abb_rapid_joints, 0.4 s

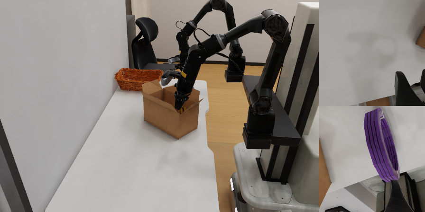R joints 1 108 -52 22 51 15, 261 -240 163, -20 27 -94, -56 -82 -12, 40. L joints -1 82 -48 -5 42 12, 297 282 256, 25 -6 -97, -22 -98 0, 23. Camera 276 1183 758, 9 -87 -49, -99 -11 0
T_ROB_R: MoveAbsJ [1.3,107.6,-52.5,21.9,50.9,15.4], vmax, fine, tool0;
T_ROB_R: g_MoveTo 39.8;
T_ROB_L: MoveAbsJ [-1.3,82.4,-48.3,-5.4,42.4,11.8], vmax, fine, tool0;
T_ROB_L: g_MoveTo 22.8;

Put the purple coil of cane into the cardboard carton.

T_ROB_R: MoveAbsJ [17.2,104.3,-55.7,0.8,43.3,26.0], vmax, fine, tool0;
T_ROB_R: g_MoveTo 40.3;
T_ROB_L: g_MoveTo 23.5;
